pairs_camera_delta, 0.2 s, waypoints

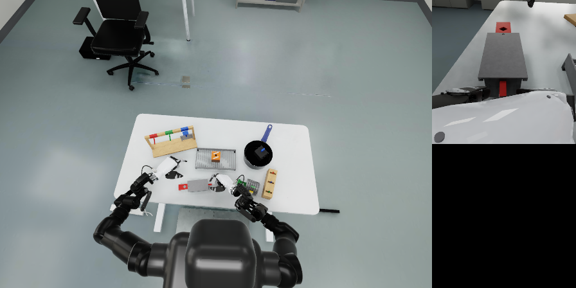R -30 234 1174, -91 26 31, -11 -90 43, 32, tips -53 110 197, -55 179 187, -63 128 153, -84 130 144, -104 131 134. L -179 138 1135, 89 26 39, 29 -96 -2, 70, tips 39 107 194, 39 198 188, 56 130 159, 76 134 150, 96 137 141. Camera 1147, 2 -43 -90

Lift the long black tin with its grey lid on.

R: position x=-1 y=+2 z=+2 rotation rx=+0.0 ry=-0.1 rz=-0.1 grip=-2 | L: position x=+0 y=+0 z=+0 grip=+4 thumb thumb_x=+0 thumb_y=+0 thumb_z=+0 index index_x=+0 index_y=-1 index_z=+1
